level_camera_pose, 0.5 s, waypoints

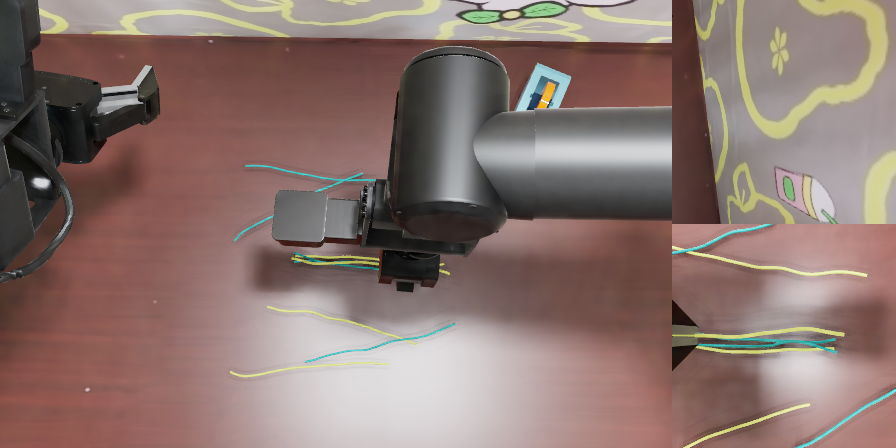R 75 794 182, -1 100 1, 8 -1 100, 1. L -215 624 330, 13 58 80, 99 0 -16, 107. Camera 842, 1 96 27, 100 -1 0
R519698295499600501508499600001 L446656333513558580599500484107

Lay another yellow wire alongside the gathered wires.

R519705297500600501511499599000
